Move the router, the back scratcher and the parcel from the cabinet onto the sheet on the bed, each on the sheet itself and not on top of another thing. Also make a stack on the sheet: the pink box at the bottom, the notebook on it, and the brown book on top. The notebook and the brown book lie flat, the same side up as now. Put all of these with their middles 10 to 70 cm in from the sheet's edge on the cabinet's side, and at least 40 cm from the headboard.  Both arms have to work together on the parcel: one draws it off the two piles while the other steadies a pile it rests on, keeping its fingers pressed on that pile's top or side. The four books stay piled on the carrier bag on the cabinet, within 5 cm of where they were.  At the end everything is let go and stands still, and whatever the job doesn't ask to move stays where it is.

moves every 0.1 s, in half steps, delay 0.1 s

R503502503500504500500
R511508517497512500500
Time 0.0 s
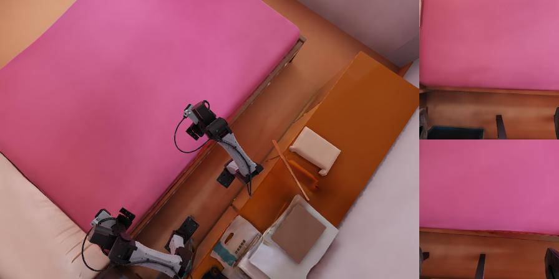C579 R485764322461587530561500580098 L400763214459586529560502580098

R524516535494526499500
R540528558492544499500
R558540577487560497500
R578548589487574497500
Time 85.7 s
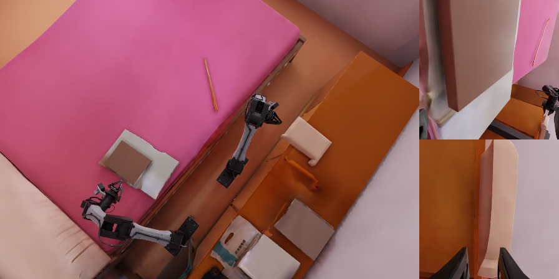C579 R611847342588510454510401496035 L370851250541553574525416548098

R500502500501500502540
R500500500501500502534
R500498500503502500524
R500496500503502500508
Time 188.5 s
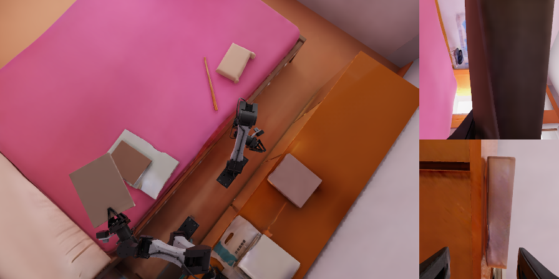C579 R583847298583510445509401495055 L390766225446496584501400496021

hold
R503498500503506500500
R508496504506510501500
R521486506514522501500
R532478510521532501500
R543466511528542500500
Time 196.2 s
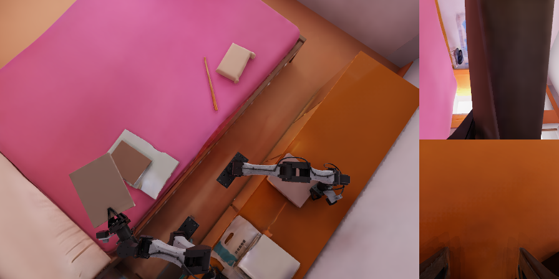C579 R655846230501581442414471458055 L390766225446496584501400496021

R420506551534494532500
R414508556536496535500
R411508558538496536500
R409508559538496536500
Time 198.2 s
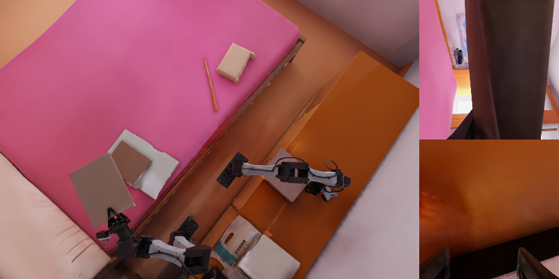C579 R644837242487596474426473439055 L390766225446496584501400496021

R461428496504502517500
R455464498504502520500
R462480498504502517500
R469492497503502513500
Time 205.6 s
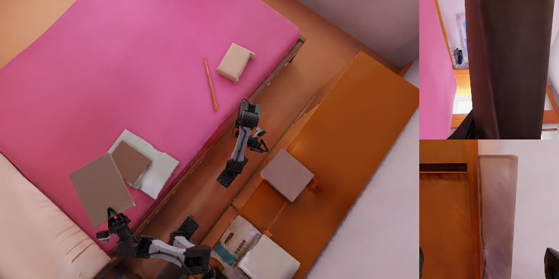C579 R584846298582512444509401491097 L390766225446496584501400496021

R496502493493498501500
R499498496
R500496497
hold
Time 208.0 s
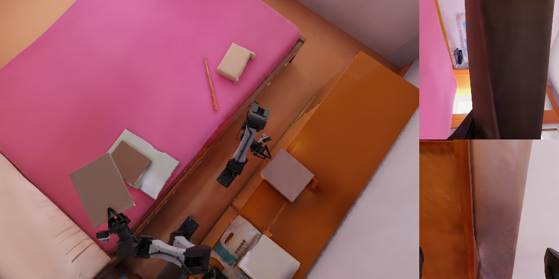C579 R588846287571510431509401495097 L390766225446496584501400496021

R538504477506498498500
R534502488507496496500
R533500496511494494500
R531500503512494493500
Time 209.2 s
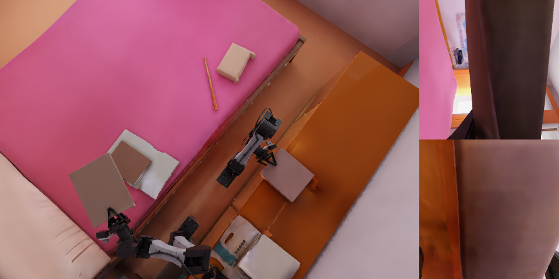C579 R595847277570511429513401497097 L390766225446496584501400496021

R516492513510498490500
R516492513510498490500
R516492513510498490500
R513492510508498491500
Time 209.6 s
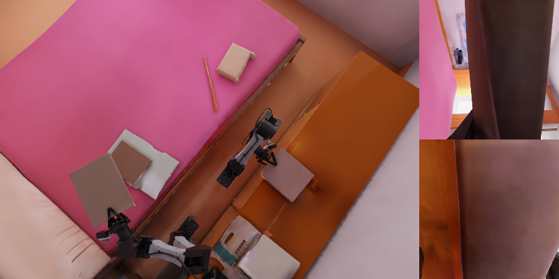C579 R596847277570511430512401496097 L390766225446496584501400496021

R508496504505498493500
R503498500
hold
hold
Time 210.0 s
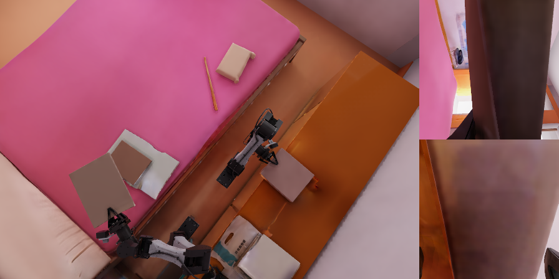C579 R597847279571511431509401493097 L390766225446496584501400496021

R500500500500500500460
R500500500500500500460
R500500500500502500460
R500500500500502500460
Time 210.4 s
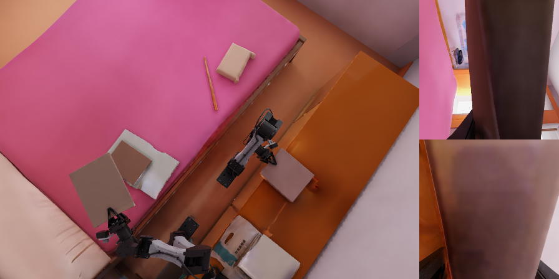C579 R597846278572510431508400495055 L390766225446496584501400496021

R498508501506504501460
R496512498504504505460
R495512497502504506460
R495510497503504503460
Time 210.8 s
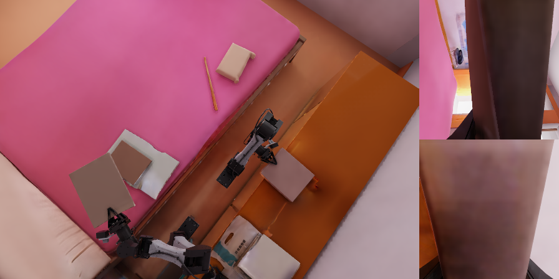C579 R598845279573508432506400494048 L390766225446496584501400496021

R496510498503504503490
R496508498
R496508498
R495508497
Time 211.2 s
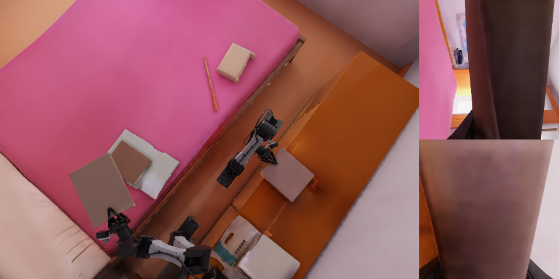C579 R598845279572509432506400494048 L390766225446496584501400496021

R496508495
R495508494
R495504497
R493498498
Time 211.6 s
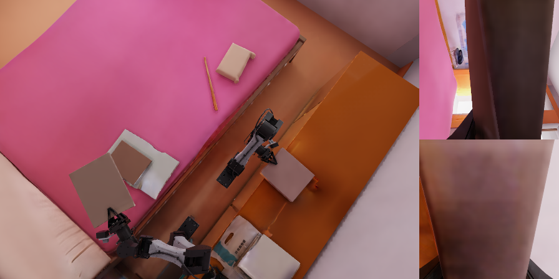C579 R598845279572509431506400494048 L390766225446496584501400496021

R493488498
R490480498
R491464502
R492446509
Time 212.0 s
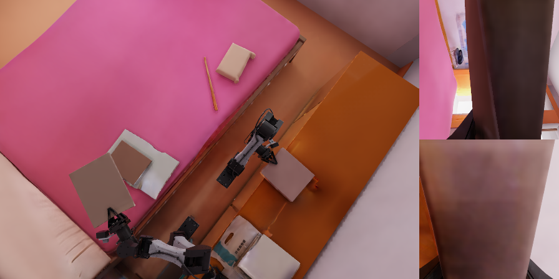C579 R598845279571509431507400494048 L390766225446496584501400496021

R499418524
R506396542498496501490
R511398561496484498490
R517400577491472495490
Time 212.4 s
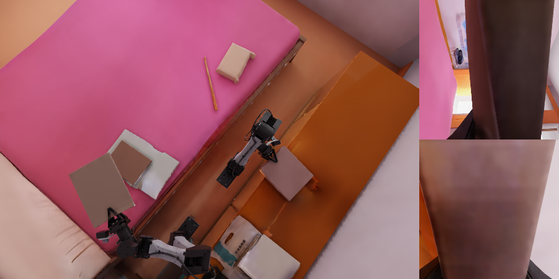C579 R597839282566516427510401487047 L390766225446496584501400496021

R521410573484464493490
R523418582478456492490
R527420589475448489490
R528422594475446489490
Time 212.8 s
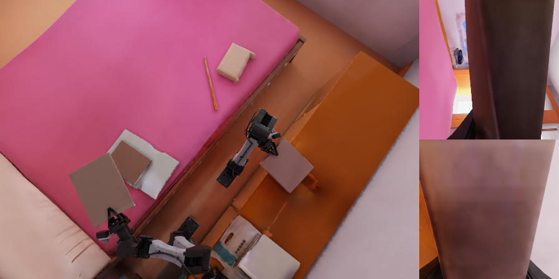C579 R597835292570521432512402482047 L390766225446496584501400496021

R533422603477442485490
R535420609479442481490
R533420603480446475490
R530420597482452468490
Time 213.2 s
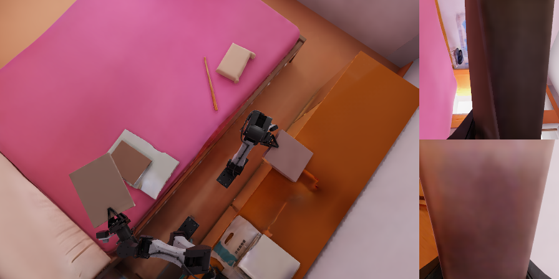C579 R598834304580527446522404485046 L390766225446496584501400496021

R529422585482458466490
R524420573484466464490
R521418566484472464490
R518416566489480465490
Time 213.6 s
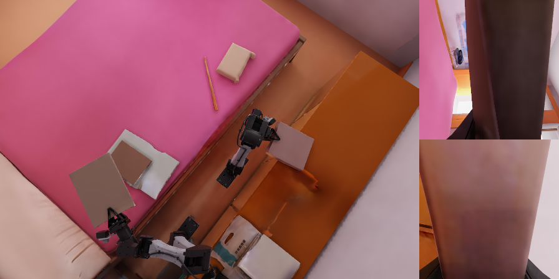C579 R601834316590526465526404494045 L390766225446496584501400496021

R514414561494484464490
R512412555498488463490
R509414555502490465490
R508412553505494465490
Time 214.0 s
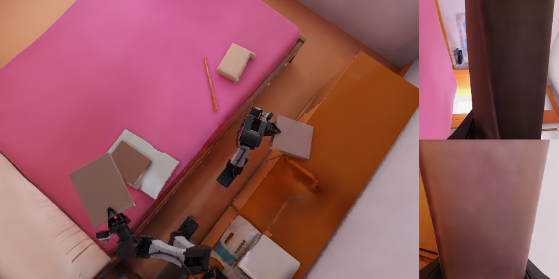C579 R602833326595525480526403504045 L390766225446496584501400496021

R511412564510494465490
R510414569512492467490
R508418548515500467490
R510414554519498469490
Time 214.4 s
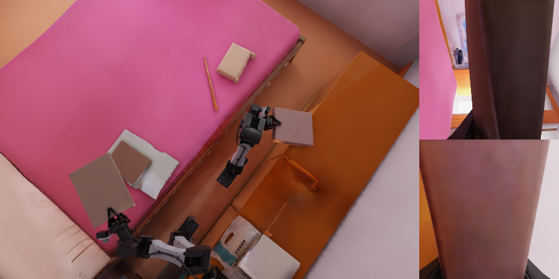C579 R603832338597523495523403512045 L390766225446496584501400496021

R512408562526496471490
R513408569527494473490
R510408569529494476490
R509412558531498477490
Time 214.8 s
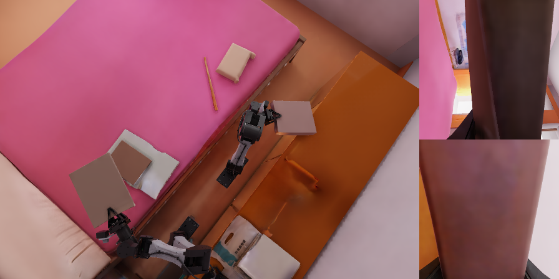C579 R604830350597521508519403517045 L390766225446496584501400496021

R508416545531502477490
R510418534532504479490
R510418525532508479490
R511416520533510480490
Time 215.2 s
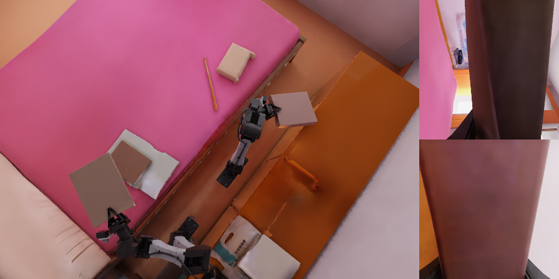C579 R604830357596522517518404519045 L390766225446496584501400496021

R511412517535512479490
R511412514537514479490
R513412513537514479490
R513412513537514479490
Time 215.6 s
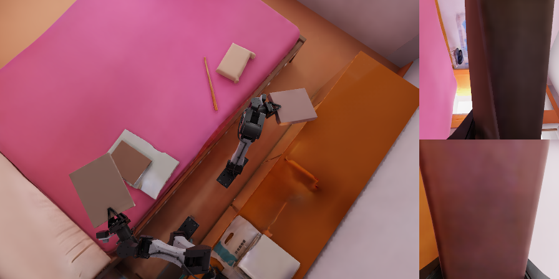C579 R604830360595522522518404521045 L390766225446496584501400496021

R513410513537516479490
R514408507539518478490
R514408501540520480490
R512410495540520480490
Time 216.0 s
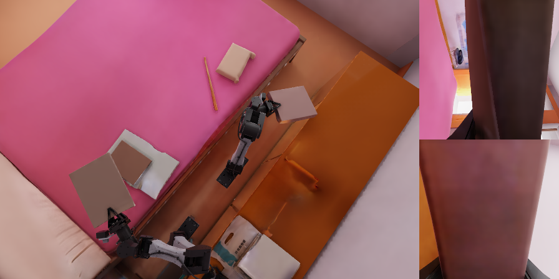C579 R604830363594523525517404522045 L390766225446496584501400496021

R512410493540522480490
R512410493537522479490
R512408493539522478490
R514410491537522479490
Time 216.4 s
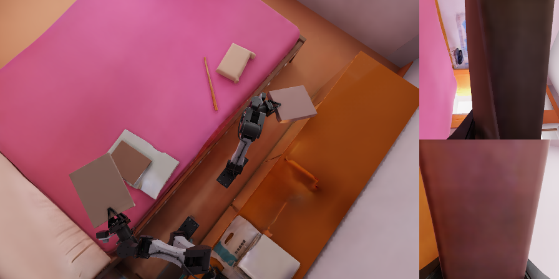C579 R604829364594522525517404521045 L390766225446496584501400496021

R512418490536522481490
R511428485531520485490
R510440484525516487490
R507452486521512491490
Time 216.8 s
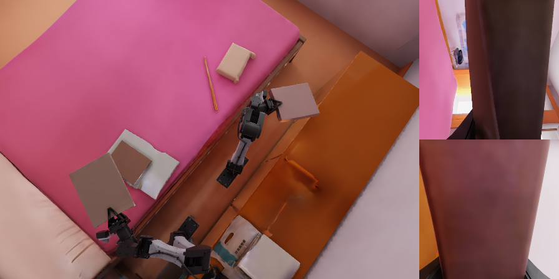C579 R605823363597515521512402512045 L390766225446496584501400496021

R504464492516508494490
R502480496510504497490
R500494500
R500506503
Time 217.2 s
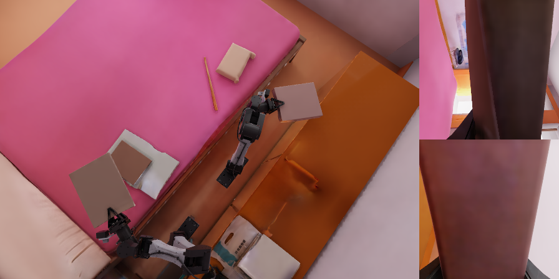C579 R606818362598510517509401504045 L390766225446496584501400496021

R498510504
R498510504
R498510504
R498510504
R498510504
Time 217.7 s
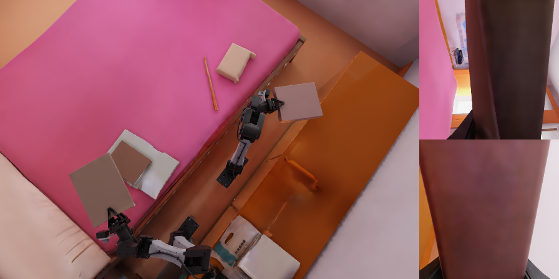C579 R606818362598509517509400503045 L390766225446496584501400496021

R500508503
R498508501
R500508500
R499508498
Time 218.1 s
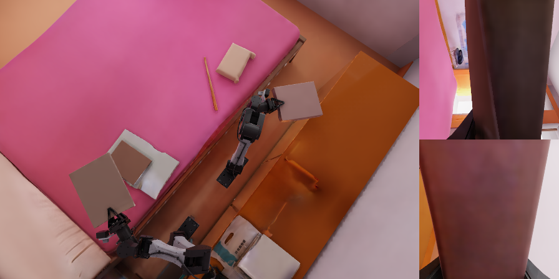C579 R605818363598510519509400503045 L390766225446496584501400496021

R500508497
R500506497
R494508502
R477512513498494501490
R452520529498488501490
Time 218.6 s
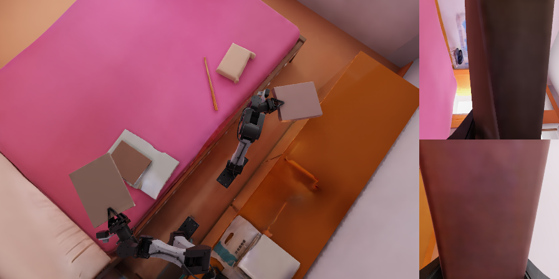C579 R605818363598510519509401504045 L390766225446496584501400496021

R420530548498480501490
R389542560497472503490
R365552562498468504490
R342554560501464504490
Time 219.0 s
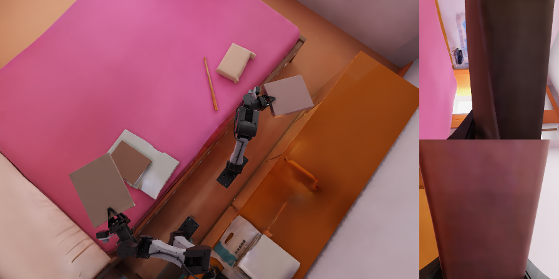C579 R591822372594512532510401507045 L390766225446496584501400496021

R323558550501462504490
R307562537501460504490
R295564519501458504490
R288562498503458503490
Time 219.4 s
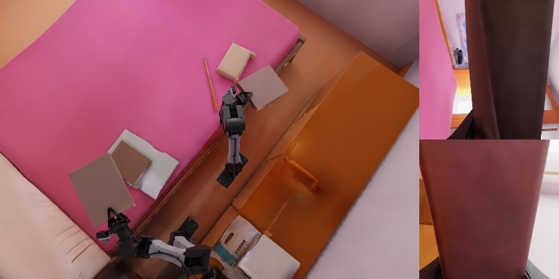C579 R558831383580515557510401512045 L390766225446496584501400496021

R289562477503458503490
R294562455501458502490
R305560433501460502490
R321558415503462500490
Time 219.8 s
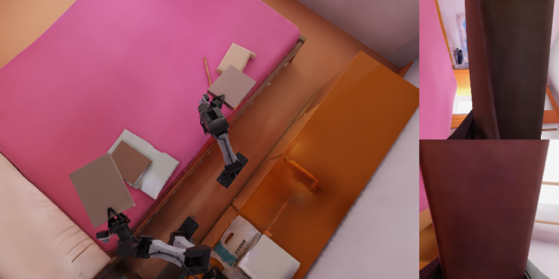C579 R513842380552519583508402517045 L390766225446496584501400496021

R338556401503464500490
R360556390502468499490
R383550386503470497490
R407546387503476497490
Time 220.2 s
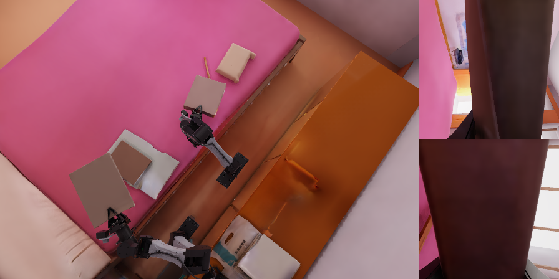C579 R483849366527520594504402520045 L390766225446496584501400496021

R429540392505480496490
R454534403505486496490
R475528419505492496490
R497522440506498495490
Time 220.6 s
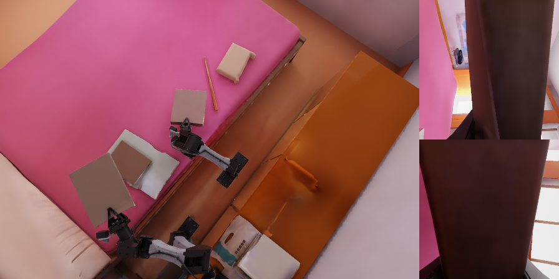C579 R462856348503522598501402522045 L390766225446496584501400496021

R518516462506506495490
R534510482508512494490
R542506491506516492490
R543504496506518492490
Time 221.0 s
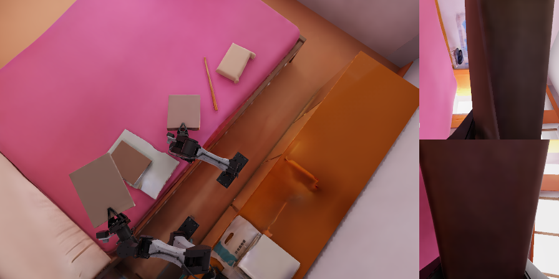C579 R459857343499521598501402521045 L390766225446496584501400496021

R543506496505516491490
R540506495505516491490
R540506495505514491490
R536506496505514491490
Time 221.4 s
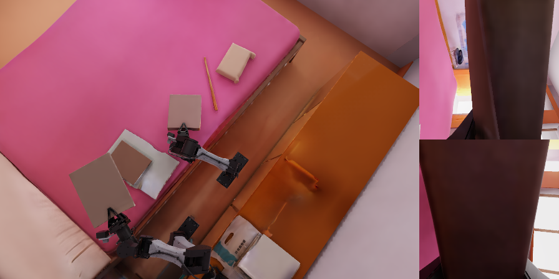C579 R461857343501521598501402521045 L390766225446496584501400496021

R529504497504510492490
R516500500502508496490
R507496499
hold
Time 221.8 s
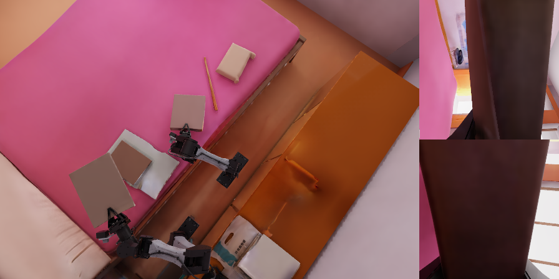C579 R465858343506519598500402519045 L390766225446496584501400496021

hold
hold
R497510500
R496518501
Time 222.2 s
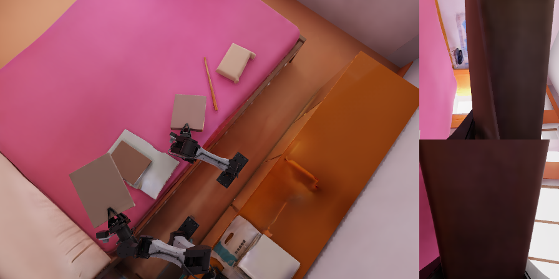C579 R465858343507519598499402519045 L390766225446496584501400496021

R496528501
R496538501
R500538500
R497528500
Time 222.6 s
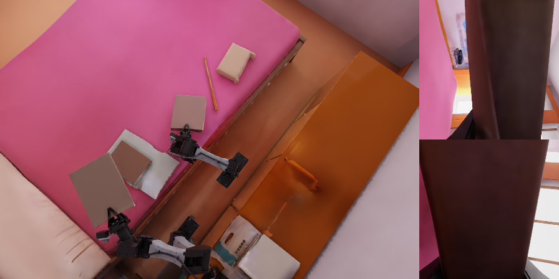C579 R465863343508519598497402520045 L390766225446496584501400496021

R496520501
R493516504504498507490
R494518502502498506490
R496516501
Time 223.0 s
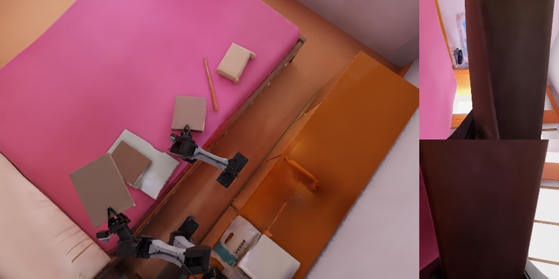C579 R465865343507519598498402519045 L390766225446496584501400496021

R496512501
R494510502
R494508502
R496508501
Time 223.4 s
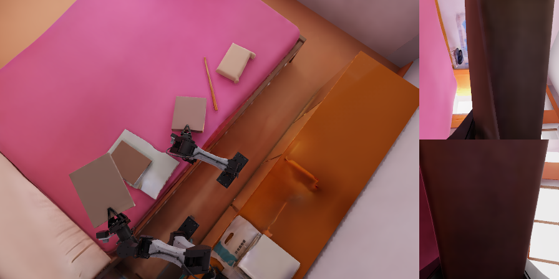C579 R465867343507519598498402519045 L390766225446496584501400496021

R497506500
R497506500
R496506501
R496504501
R497504500
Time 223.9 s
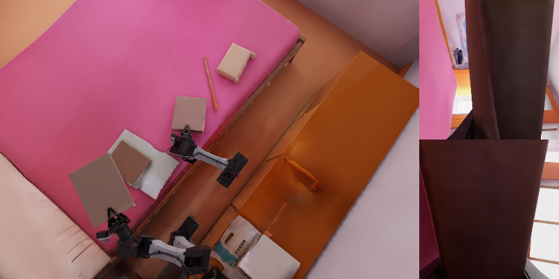C579 R465867343507519598499402519044 L390766225446496584501400496021

hold
hold
R497502503496498501540
R497504505491498502540
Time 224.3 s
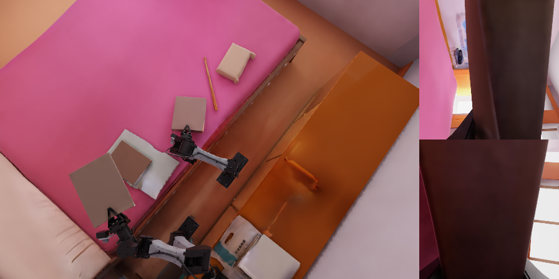C579 R465867343507518598499402518048 L390766225446496584501400496021

R497510513477498501540
R496516517463496499517
R494522521448494499511
R499532521440494500500
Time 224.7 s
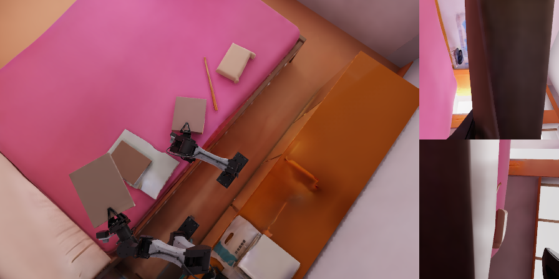C579 R463866345507526596504403526097 L390766225446496584501400496021

R509544508442494496500
R515550493448494494500
R513544471460494492500
R507534455471494493500
